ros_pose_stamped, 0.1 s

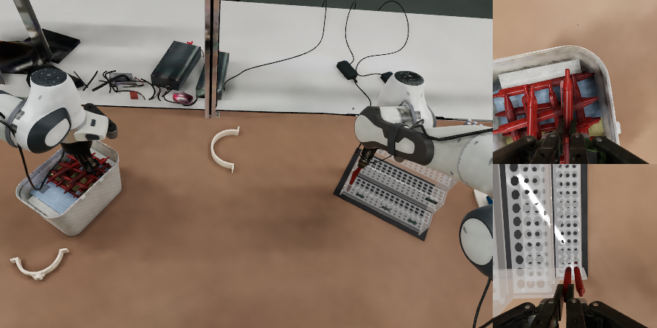R 649 -474 164, -3 -2 -100, -85 52 2, 8. L 607 345 162, -1 1 -100, -70 -72 0, 9. Camera -10 -6 1097, 57 -9 -82, -3 -100 9
right_pose: {position: {x: 0.6492, y: -0.4740, z: 0.1641}, orientation: {x: 0.488, y: -0.873, z: 0.001, w: 0.019}}
right_gripper: {position: 0.0085}
left_pose: {position: {x: 0.6066, y: 0.3450, z: 0.1619}, orientation: {x: -0.927, y: 0.375, z: 0.004, w: 0.002}}
left_gripper: {position: 0.0086}

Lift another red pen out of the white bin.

right_pose: {position: {x: 0.6491, y: -0.4742, z: 0.1641}, orientation: {x: 0.487, y: -0.873, z: 0.001, w: 0.019}}
right_gripper: {position: 0.0044}
left_pose: {position: {x: 0.6067, y: 0.3450, z: 0.1650}, orientation: {x: -0.927, y: 0.375, z: 0.004, w: 0.002}}
left_gripper: {position: 0.0001}
